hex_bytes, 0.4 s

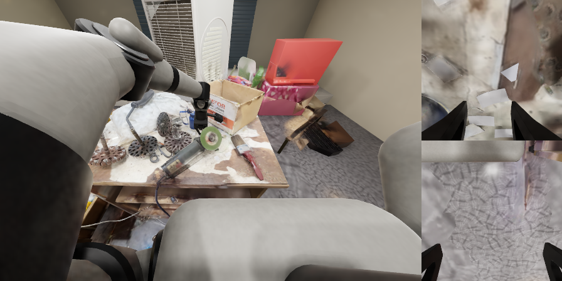R 320 668 58, 0 100 -1, -1 1 100, 89. L -55 427 486, -8 100 0, 4 0 -100, 38. Base. Camera 459, 0 72 70, 100 0 0

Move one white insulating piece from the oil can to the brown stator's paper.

8008008008008008000287C07DF7F88018CD66C8D8800800800
